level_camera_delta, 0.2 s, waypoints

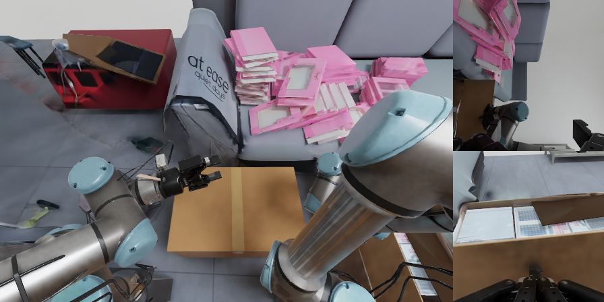R 524 752 259, 69 71 -10, -14 0 -99, 0. L -22 495 257, 95 0 33, 0 -100 0, 87. Camera 778, -1 85 53, 100 1 0

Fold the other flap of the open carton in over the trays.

R523512500500500500501 L500500500500500500501
